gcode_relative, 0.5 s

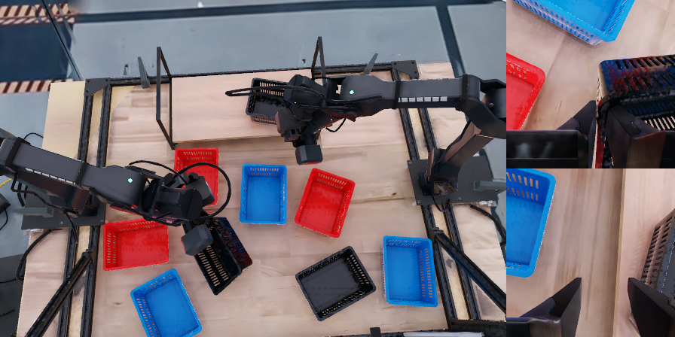R 119 -76 136, 14 46 -88, 98 9 20, 30. L -77 132 119, -2 -49 -87, -92 -34 21, 5. Camera -281 26 966, 35 -1 -94, -6 -100 -1

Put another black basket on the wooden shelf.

T1 G91 G1 X-62.7 Y-40.2 Z-2.1 A0.3 B-0.6 C20.7 S31.2
T2 G91 G1 X70.6 Y-9.4 Z26.0 A-0.4 B-0.4 C-5.0 S0.0
